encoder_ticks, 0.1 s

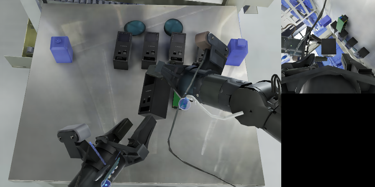R joints 39 76 -50 27 20 31, 283 -34 164, 52 58 -63, 5 71 70, 43. L joints -92 74 -26 -77 -59 -6, 176 20 164, 82 -53 -22, 18 61 -77, 57. Camera -4 20 712, 41 -1 -91, 1 -100 2
2488,2912,1480,2360,2274,2402,43,1006,2895,1757,1166,1379,1982,57

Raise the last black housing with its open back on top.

2488,2912,1479,2360,2274,2403,0,1008,2897,1757,1172,1380,1976,58
